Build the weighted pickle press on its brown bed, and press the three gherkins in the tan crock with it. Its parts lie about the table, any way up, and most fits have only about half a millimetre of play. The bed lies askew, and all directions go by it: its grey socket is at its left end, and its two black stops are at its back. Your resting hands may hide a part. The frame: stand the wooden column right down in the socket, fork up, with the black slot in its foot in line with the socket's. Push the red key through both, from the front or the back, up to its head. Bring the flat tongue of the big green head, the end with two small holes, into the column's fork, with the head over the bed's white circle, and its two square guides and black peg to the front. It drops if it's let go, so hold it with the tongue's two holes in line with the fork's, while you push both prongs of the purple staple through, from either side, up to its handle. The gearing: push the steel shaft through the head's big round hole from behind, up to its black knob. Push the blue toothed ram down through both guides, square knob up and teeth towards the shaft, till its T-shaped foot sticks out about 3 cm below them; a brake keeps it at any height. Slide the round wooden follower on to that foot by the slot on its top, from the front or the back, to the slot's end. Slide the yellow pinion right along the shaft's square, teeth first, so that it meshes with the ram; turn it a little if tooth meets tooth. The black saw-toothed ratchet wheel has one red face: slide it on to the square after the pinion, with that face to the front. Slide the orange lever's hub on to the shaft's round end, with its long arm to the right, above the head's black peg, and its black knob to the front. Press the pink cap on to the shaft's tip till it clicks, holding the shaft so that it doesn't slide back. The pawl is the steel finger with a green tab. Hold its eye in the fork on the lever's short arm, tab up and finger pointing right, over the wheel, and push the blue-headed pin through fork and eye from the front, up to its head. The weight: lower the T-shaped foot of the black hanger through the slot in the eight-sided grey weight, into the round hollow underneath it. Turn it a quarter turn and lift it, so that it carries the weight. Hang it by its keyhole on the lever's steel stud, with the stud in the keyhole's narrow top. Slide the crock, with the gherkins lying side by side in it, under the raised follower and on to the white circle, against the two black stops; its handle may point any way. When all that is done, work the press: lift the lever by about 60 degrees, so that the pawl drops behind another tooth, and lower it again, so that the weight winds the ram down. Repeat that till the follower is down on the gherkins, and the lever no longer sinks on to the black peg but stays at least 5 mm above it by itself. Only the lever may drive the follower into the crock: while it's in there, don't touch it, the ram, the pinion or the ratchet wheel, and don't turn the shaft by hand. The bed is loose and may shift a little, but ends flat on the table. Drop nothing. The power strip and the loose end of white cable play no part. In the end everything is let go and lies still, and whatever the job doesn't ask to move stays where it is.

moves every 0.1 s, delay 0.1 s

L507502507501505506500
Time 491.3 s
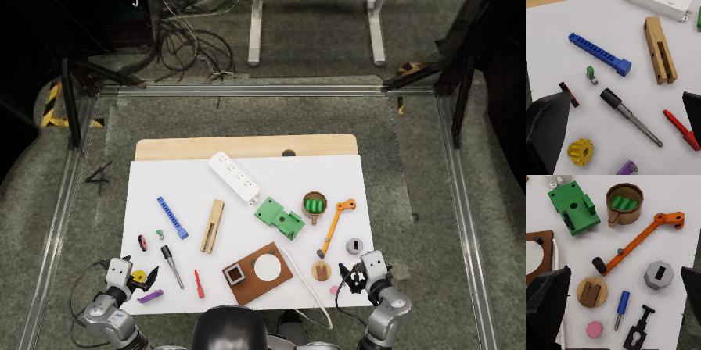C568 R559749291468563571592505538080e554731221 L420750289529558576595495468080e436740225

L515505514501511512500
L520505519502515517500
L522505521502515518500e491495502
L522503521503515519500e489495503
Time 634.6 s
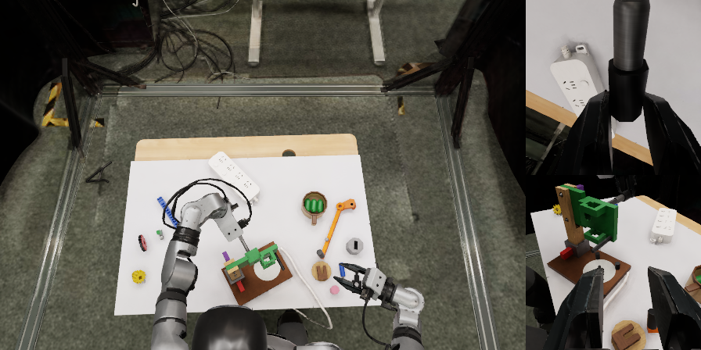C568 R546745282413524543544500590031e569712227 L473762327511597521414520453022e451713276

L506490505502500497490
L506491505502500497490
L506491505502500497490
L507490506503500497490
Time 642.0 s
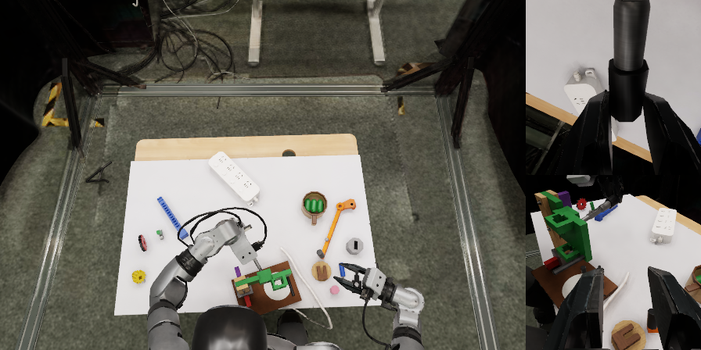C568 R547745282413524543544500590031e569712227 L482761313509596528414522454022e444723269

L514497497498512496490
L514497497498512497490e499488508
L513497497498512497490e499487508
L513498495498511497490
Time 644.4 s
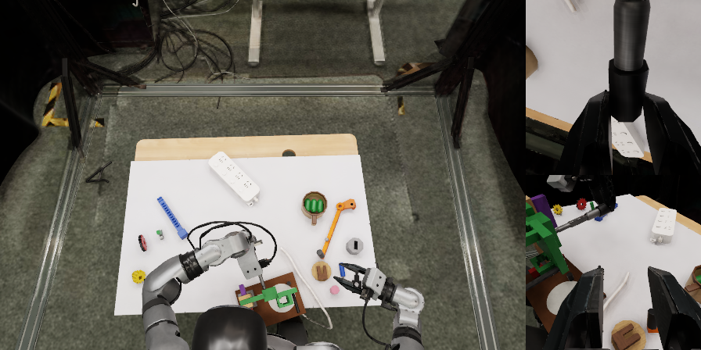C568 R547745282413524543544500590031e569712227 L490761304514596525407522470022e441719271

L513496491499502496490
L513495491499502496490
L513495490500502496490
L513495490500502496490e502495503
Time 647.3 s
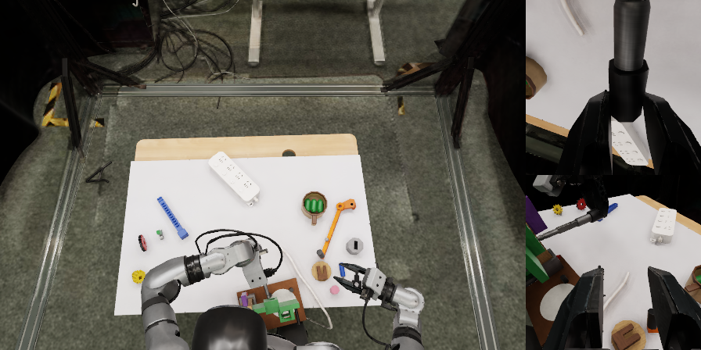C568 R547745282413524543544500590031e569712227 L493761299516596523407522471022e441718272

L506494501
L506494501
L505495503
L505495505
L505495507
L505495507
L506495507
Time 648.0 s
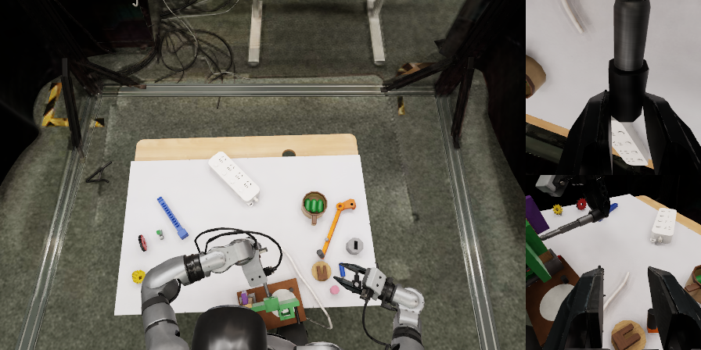C568 R547745282413524543544500590031e569712227 L493762300516596523407522471022e441717272

L506495506e502491505
L506494506e502490505
L506495505500500497490
L505496506500499497490
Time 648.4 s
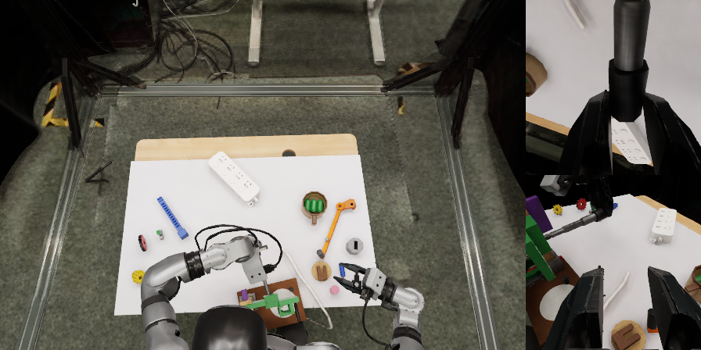C568 R547745282413524543544500590031e569712227 L493762301516596523407522472022e442716273

L505496507
L506495507
L506495506
L506495506
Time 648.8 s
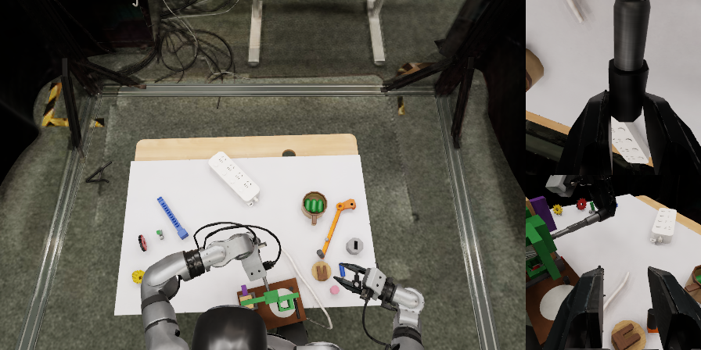C568 R547745282413524543544500590031e569712227 L492762304516596524407523470022e442715273

L507495506
L507494506
L506494506
L505494507
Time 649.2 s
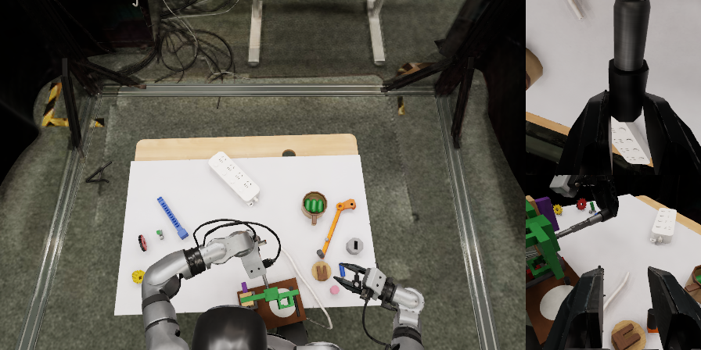C568 R547745282413524543544500590031e569712227 L492763305516596523407522471022e443715274

L506494508
L505492512
L503490516501500497490
L502489518501499497490
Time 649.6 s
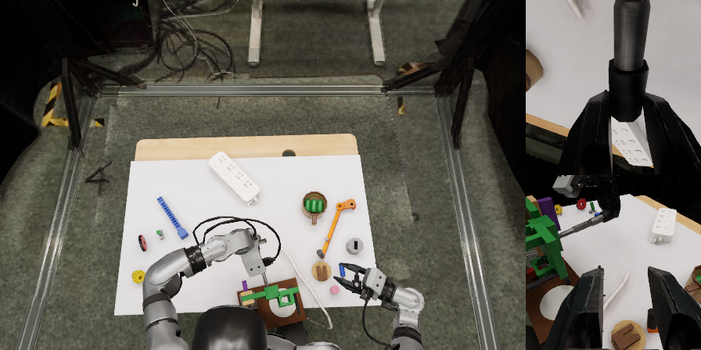C568 R547745282413524543544500590031e569712227 L492763307516596522407522472022e443714274

L503489516501499497490
L504489515501499496490
L505489511501499496490
L505489511501499496490
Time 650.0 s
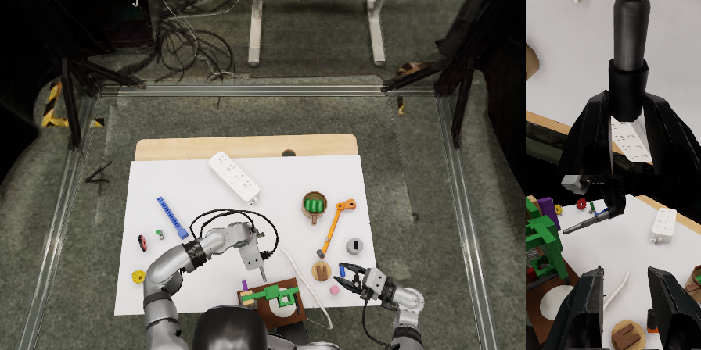C568 R547745282413524543544500590031e569712227 L491763310515596522407521472022e444712275

L506488511502499496490
L505488513502499496490
L505488513502499496490
L506489511502500496490
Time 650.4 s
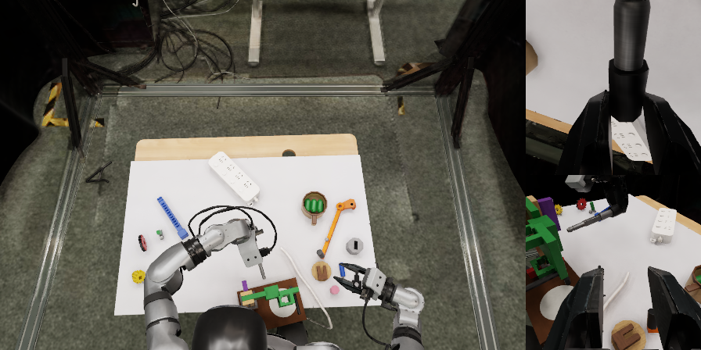C568 R547745282413524543544500590031e569712227 L490763312515596522407521471022e445712276

L506489508502500496490
L507489506501499496490
L507489506502499497490
L506489506502499497490
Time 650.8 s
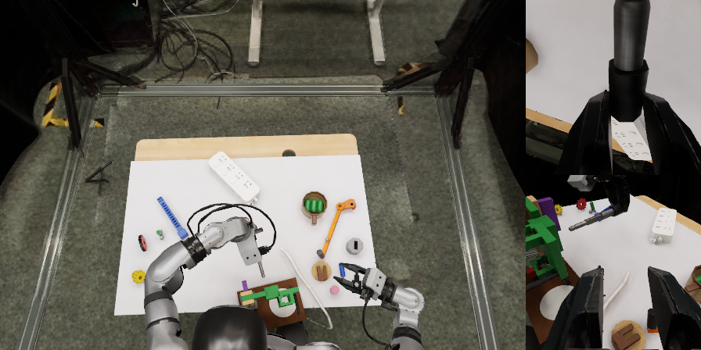C568 R547745282413524543544500590031e569712227 L490763313516596522406522472022e445711276

L506489506502499497490
L506489506502499497490
L506489506502499496490
L506489506502499496490
L506489506502499496490
L506489506502499497490
L506489506502499496490
L506490506502499497490
L506489506502499496490
L506490506502499496490
L506490506502499497490
L506490506502499497490
L506490506502499497490
L506490506502499497490
L506490506502499497490
L506490506502499497490
L505491505501499497490
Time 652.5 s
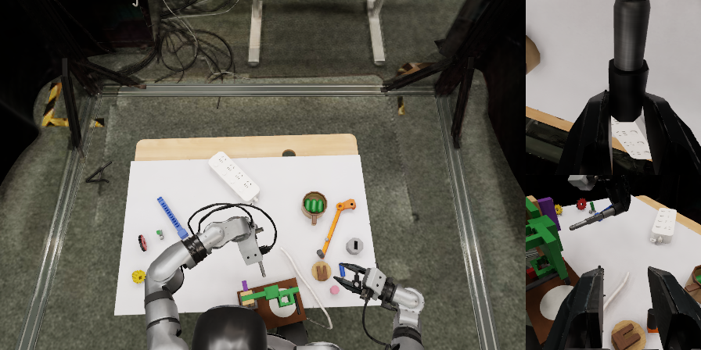C568 R547745282413524543544500590031e569712227 L491761313517596523407523472022e445711276

L503494503
L502497502
L501498501
L501498501
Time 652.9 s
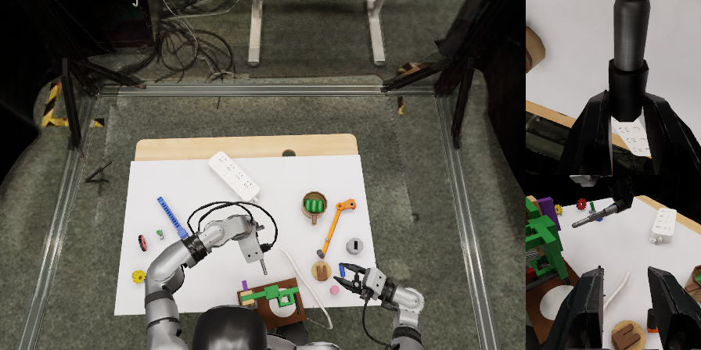C568 R547745282413524543544500590031e570712227 L491760314517596523407524471022e445711276

L501498500
L501498501
R485500496499494495500 L495497506500498499490
R471499492498488490500 L489497512500496499490
R472500492498488491500 L490497511500497499490
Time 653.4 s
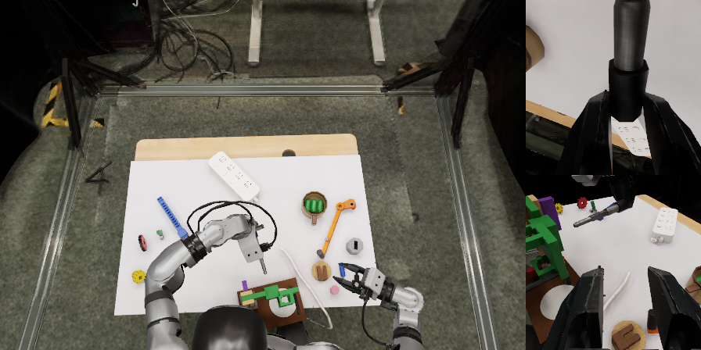C568 R543744281412529538539498592031e570710227 L490760315517596523408524470022e445710276

R468500491499487492500 L488497512500496499490
R465500491499487490500 L487496514500496499490
R471500491499488491500 L489496512500496499490
R469501490498487491511 L488497512500496499490
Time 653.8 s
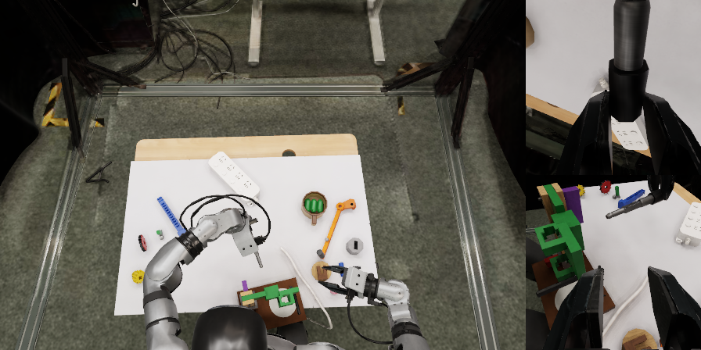C568 R533744278411540524524495597031e572703228 L486759319516596524409524466022e445709277

R466501490498487490511 L486497514500496499490
R472500491499488491507 L488497512500496499490
R470500490499488491500 L487497513500496499490
R466500491498487490500 L487496513500496499490
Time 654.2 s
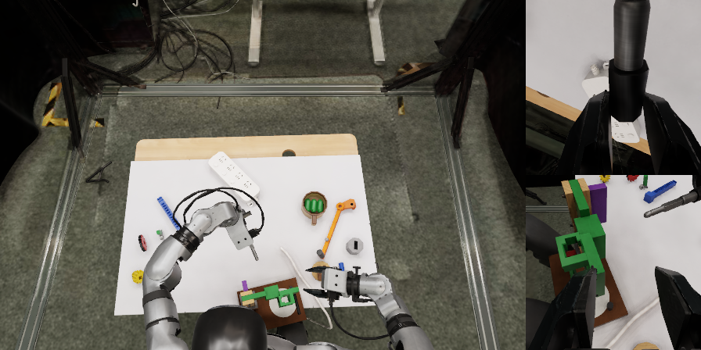C568 R524744276414549513511495599041e573698231 L482759323516596524411525462022e445708277

R473500491498489491500 L488497511500496500490
R473502489498489491500 L488497511500496499490
R472502489498488490500 L488497513500496499490
R475501491499489491500 L490497511500497499490
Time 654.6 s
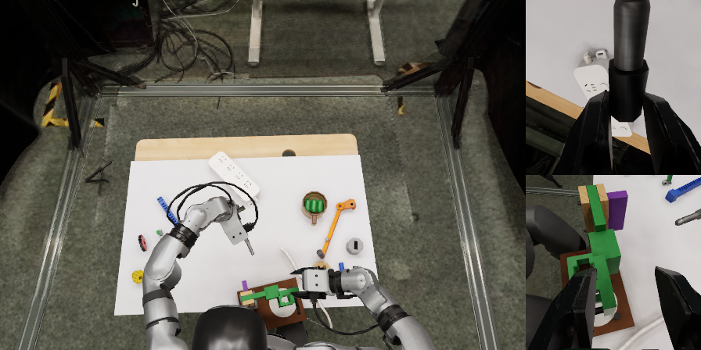C568 R514743273419558500496494600041e573698236 L477758327515596525413525457022e446706278

R478503490497491492500 L489498511499497500490
R481504490497492492500 L488498510499497500490
R479501492498491493500 L487498511500496500490
R484505491498494493500 L489500507
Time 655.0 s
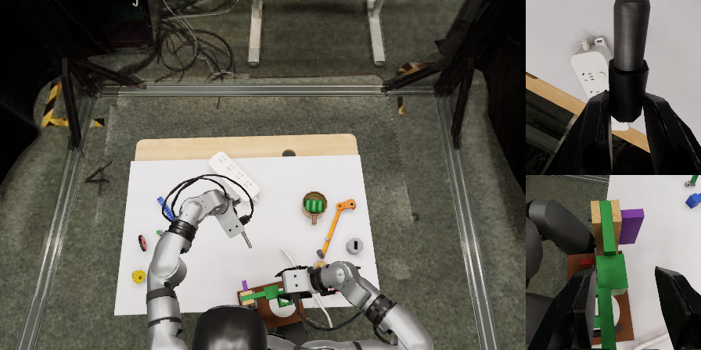C568 R506742271424564491485496599041e572700241 L474758330515596525415526453022e448705279

R487507493498495495500 L494500504
R490508494499497496500 L496500502
R492506497500497498500 L496500501
R493505497500497498500 L496499501
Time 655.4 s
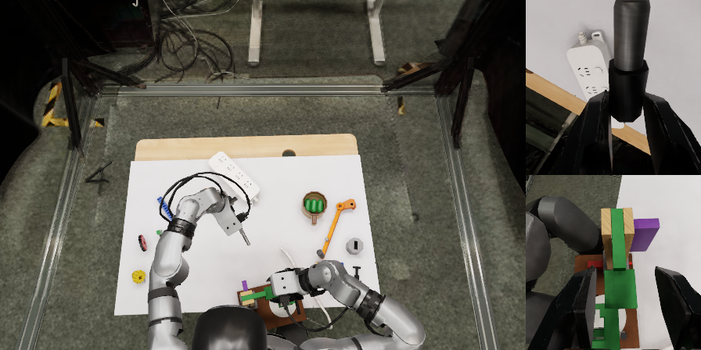C568 R502744269428568486481500598041e570703246 L474758331516596525416526453022e449704279

R492504498501497498500 L496500501
R492504498501497498500 L495500501
R493504498501498498500 L495500501
R495502499 L495500501
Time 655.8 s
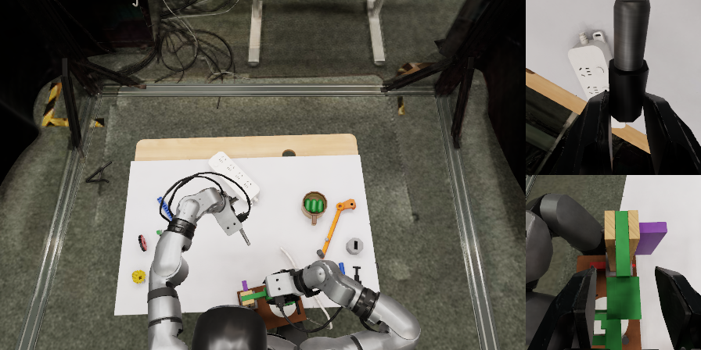C568 R500746268429569484479501598041e569705247 L474758331516595525416526453022e449704279

R497501500 L495500501
R498499500 L495501501
R497499501 L496500501
R498499501 L495500501
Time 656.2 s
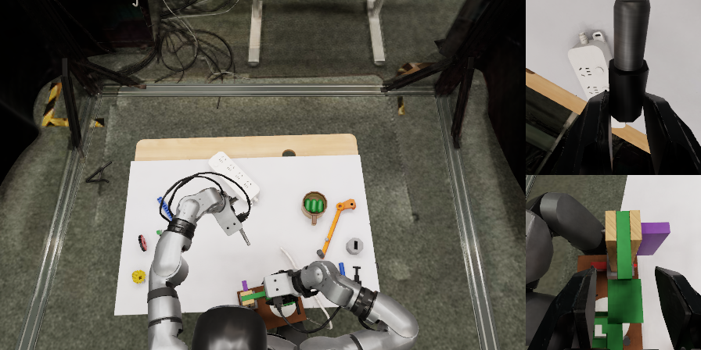C568 R500746268430570484479501598041e569706248 L474757331516595525416526453022e449704279

R498499501 L495501501
R498499500 L496500501
R498499500 L496501501
R498499500 L496501501
R498499500 L496500501
L496500501
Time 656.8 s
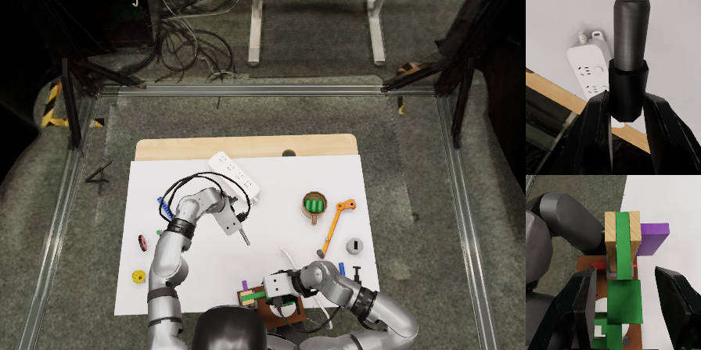C568 R500746268430569484479501598041e569706248 L473758331516595525416526453022e449704279

L497500501
L497500501
L497500501
L497500501
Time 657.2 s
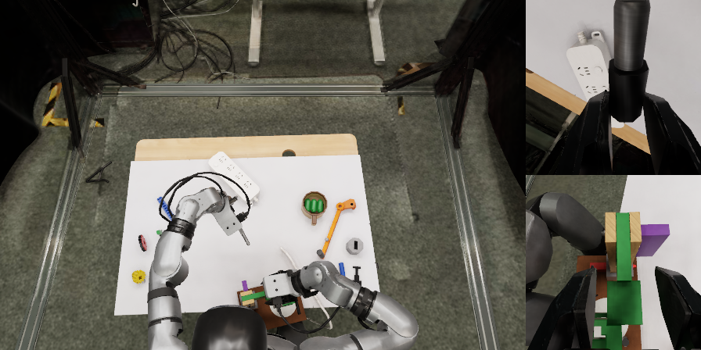C568 R500746268430570484478500598041e569706248 L473758331515596525416526453022e449704279

L497500501
L497500501
L497500501
L497500501
L497500501
L497500501
L497500501
L498499501
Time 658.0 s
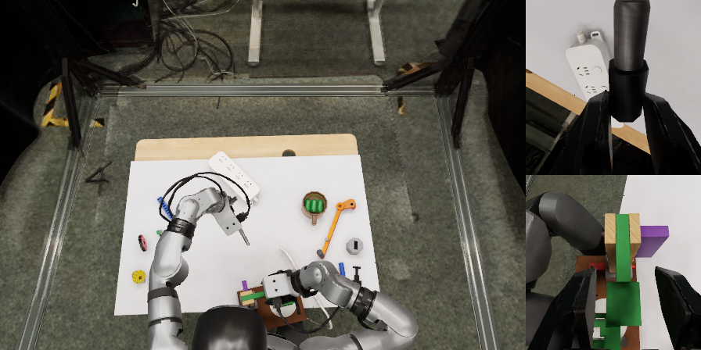C568 R499746268430570484478500598041e568707248 L473758331515596525416526453022e449704279

L498499501
L498499501
R498505500 L498499501
R496509500 L498499501
R495512500 L498499501
R497512501 L498499501
R498511500 L498499501
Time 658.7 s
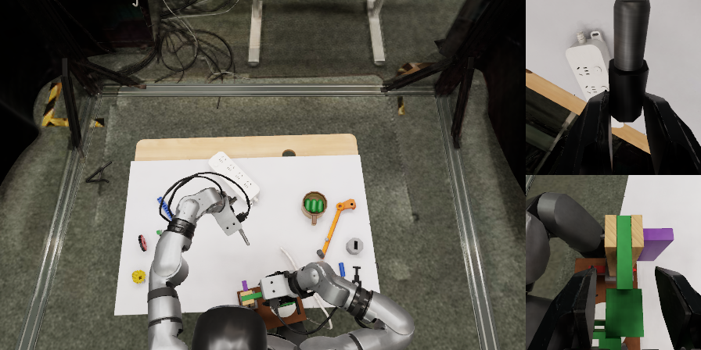C568 R497749268429569484477499597041e568709249 L473758331515596525416526453022e449704279

R498510500 L497499501
R498510500 L498499501
R498510500 L498499501
R499508500499500499500 L497499501
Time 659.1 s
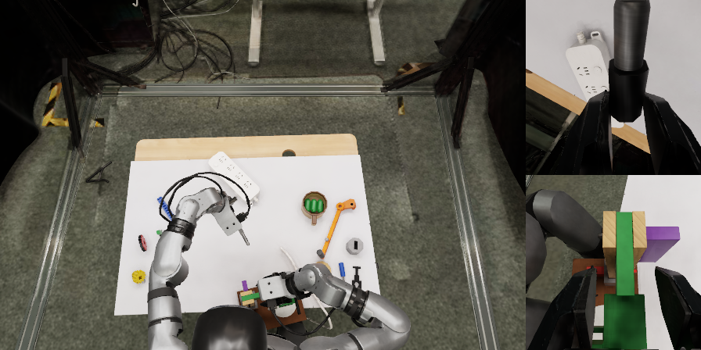C568 R496752268430569484478499597041e567711249 L473758331515596525416526453022e449704279

R500505499499499500460 L498499501
R501503499499500500460 L498499501
R501501500500500500472 L497499501
R501501500500500500489 L498499501
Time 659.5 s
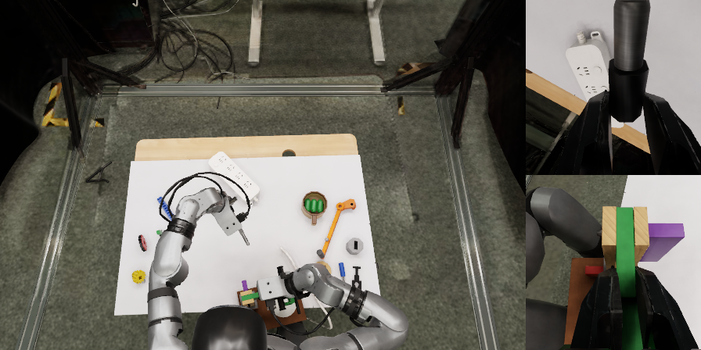C568 R496753268430569484477499597012e566712250 L473758331515596525416526453022e449704279

R501501500500500500489 L498499501
R501501499499500500489 L497499501
L497499501
L497499501
L497500501
L497499501
L498499501
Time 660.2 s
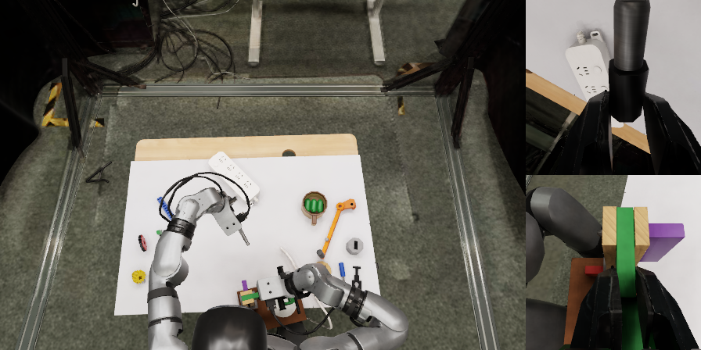C568 R496753268430569484477499597012e566712250 L473758331515596525416526453022e449704279

L498499501
L498499501
L498499501
L498499501
hold
L498500501
hold
R500499501
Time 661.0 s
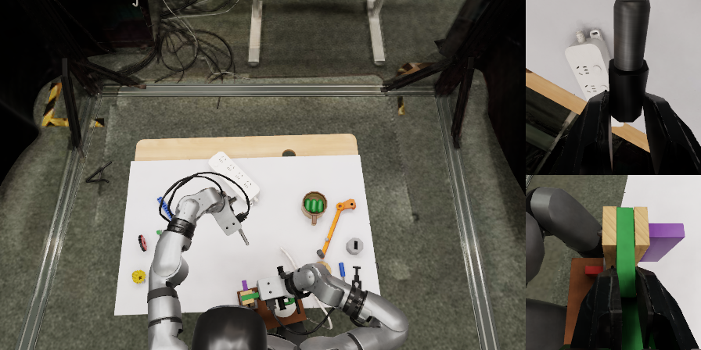C568 R496753268430569484477499597012e566712249 L473758331514596525415525453022e449704279

R500498502
R500497502
R500495503
R500494504
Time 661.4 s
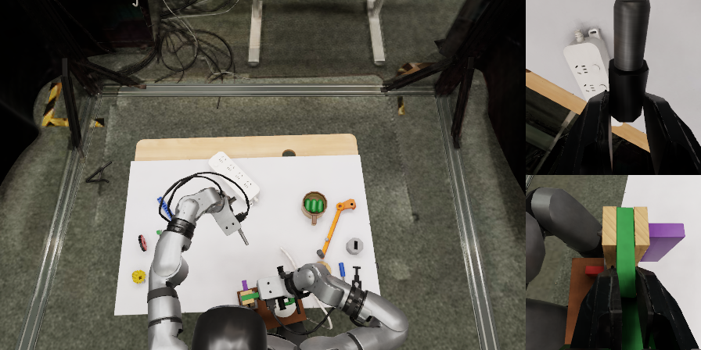C568 R496753268430569484477500597012e566712250 L472758331514596526415525453022e449704279

R500493504
R500493504
R499493503
R499494503
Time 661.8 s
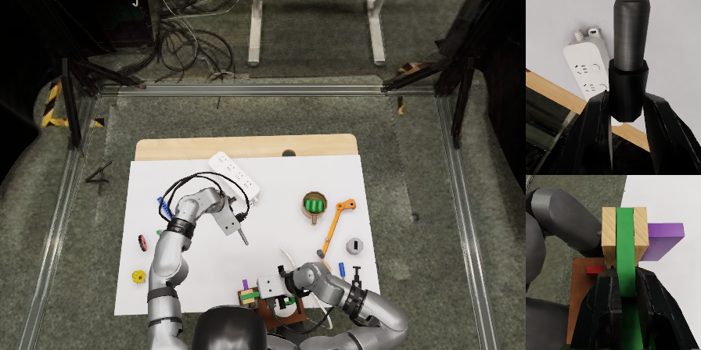C568 R496753268430570484478501598012e566712250 L472758331514596526415525453022e449704279

R498494502
R498494502
R498494502
R498494502
R498494502
R498493503
R497492503502498501490
R495491505502497501490
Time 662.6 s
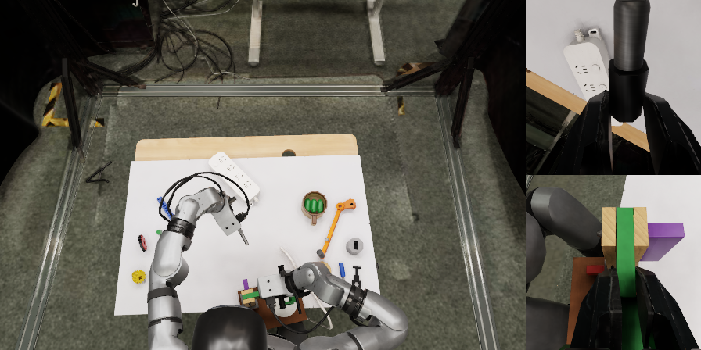C568 R497752268431571484478502598012e566711251 L472758331514596526415525453022e449704279

R493491507502496502490
R490490509502495503490
R487490511503494503490
R484490513503493504490
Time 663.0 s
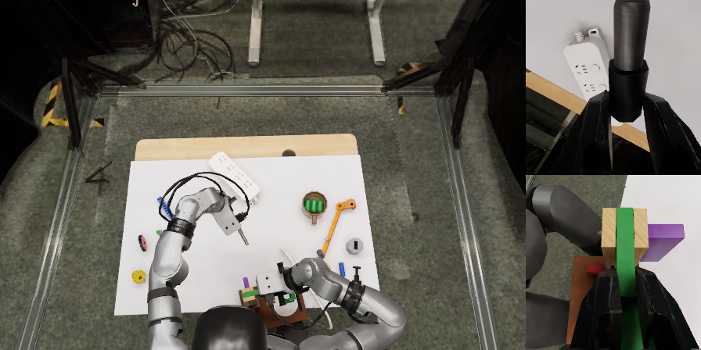C568 R496752270433572480475504597012e564712254 L472758331514596526415525453022e449704279

R483491515504493504490
R482491518504493505490
R482491519505493505490
R483491520505492504490
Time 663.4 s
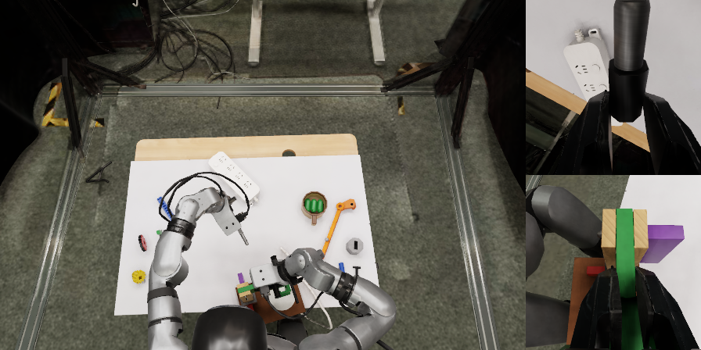C568 R493752274434571475469505595012e560713259 L472758331514596526415525453022e449704279

R484491520505492504490
R485491521505492504490
R485490522505492504490
R487490522505493504490
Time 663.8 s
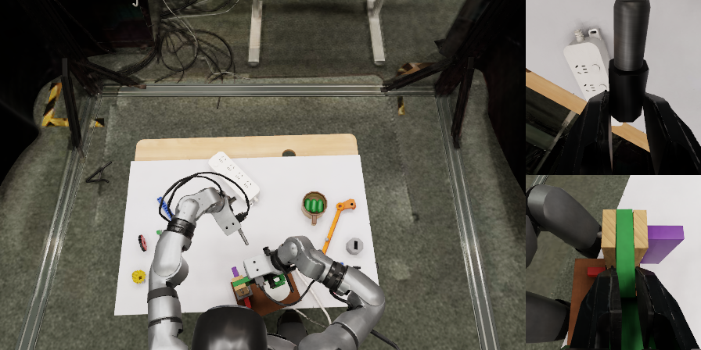C568 R489752279436571469461505592012e555714264 L472758331514596526415525453022e449704279

R488490522505493504490
R489490520505494504490
R489490519505494504490
R490490517505496504490
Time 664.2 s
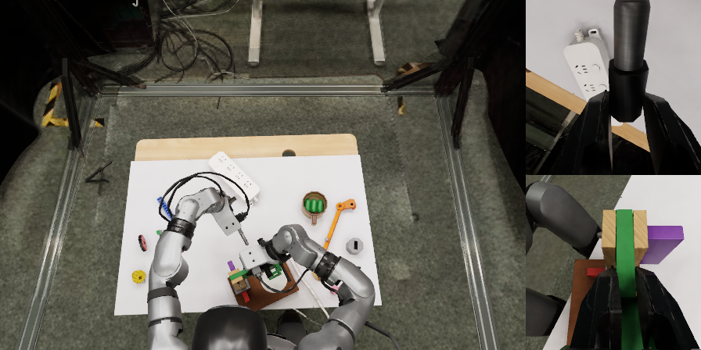C568 R487752283438570465455505589012e551714268 L472758331514596526415525453022e449704279

R491490516505497503490
R492490514505498503490
R492490512505498503490
R493492511505499503490
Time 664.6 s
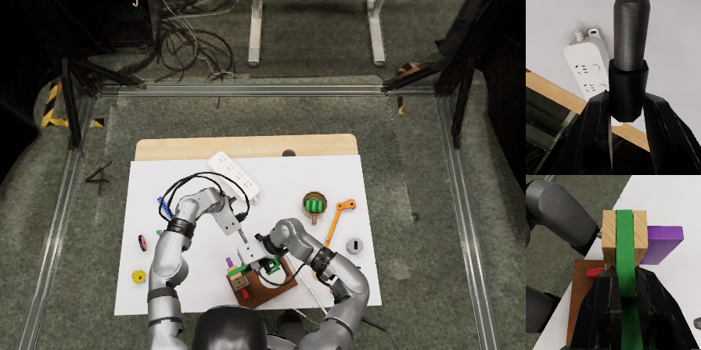C568 R487752285439570463452505588012e548714269 L472758331514596526415525453022e449704279

R493494510505499503490
R493495509505500503490
R493497509505500503490
R493498509505501503490
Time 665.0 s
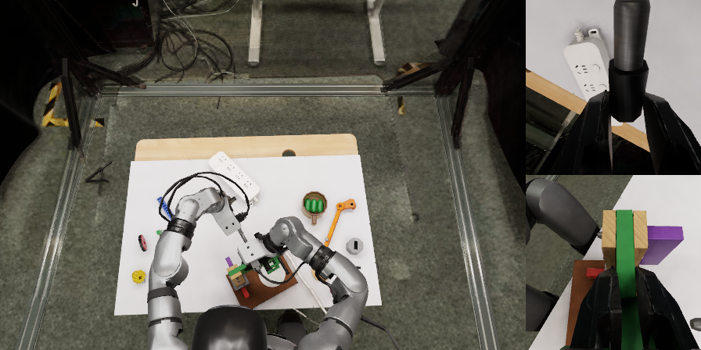C568 R486752285439569462451504587012e548714270 L472758331514596526415525453022e449704279

R493499508505501502490
R493500508504501502490
R493502508504502502490
R494502508504502502490
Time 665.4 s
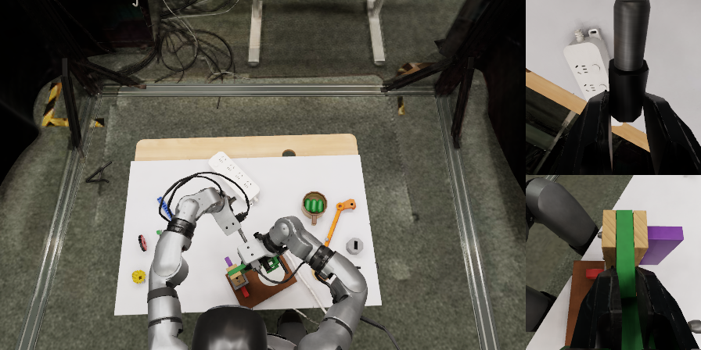C568 R486752286438569462450503586012e547715270 L472758331514596526415525453022e449704279

R494501507504502501490
R495501507503502501490
R495501507503503500490
R495500507503503501490
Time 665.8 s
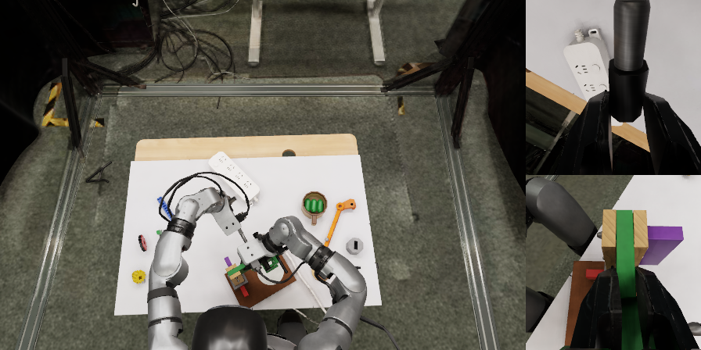C568 R486752286438569462449502586012e547715270 L472758331514596526415525453022e449704279

R495500507503503500490
R495500507503503501490
R495500507503503501490
R495499507503503500490
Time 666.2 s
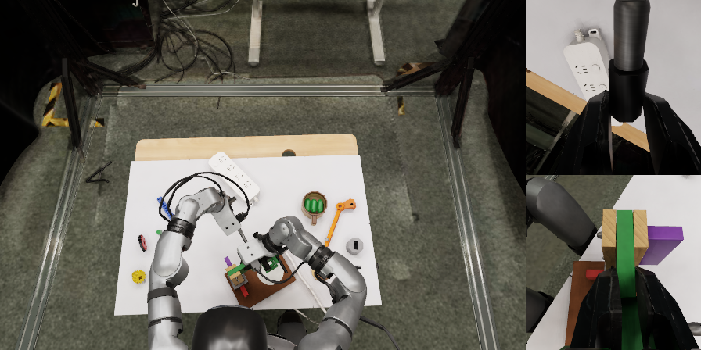C568 R486752286438569462450502586012e547715270 L472758331514596526415525453022e449704279

R496499508503503500490
R496497508503503500490
R495495508504502500490
R495494509504502500490
R495493510504502501490
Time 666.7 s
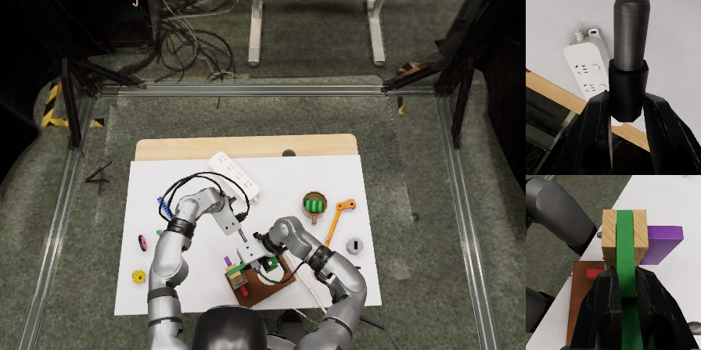C568 R486752286438569462450503587012e547715270 L472758331514596526415525453022e449704279

R495493510504502501490
R495494511504502501490
R495495511504502501490
R495496510504502501490
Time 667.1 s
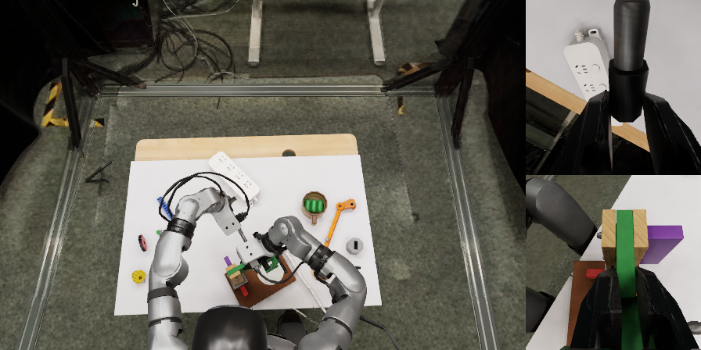C568 R486752286439569462451503587012e547715270 L472758331514596526415525453022e449704279

R495497510504502501490
R495499510504502501490
R495500509504502501490
R496501509504502501490e499495503
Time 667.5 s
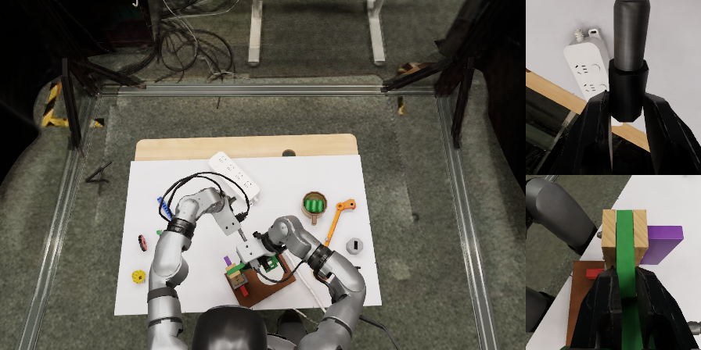C568 R485752286438569462450503587012e547715270 L472758331514596526415525453022e449704279

R496501509504502501490e499495503
R495501508503503501490
R495501508503504501490
R496501508503504500490
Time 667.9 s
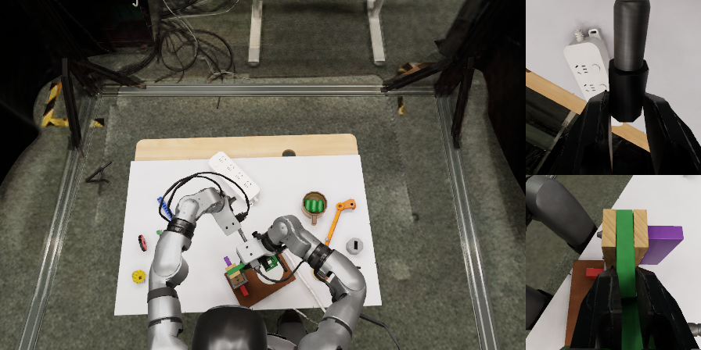C568 R485752286439569462448502586012e547714271 L472758331514596526415525453022e449704279

R496501508503504500490
R496501509503504501490
R495500508503503501490
R495500509503504501490
R495498508503504500490
R495496508503504501490
R495495509503504501490
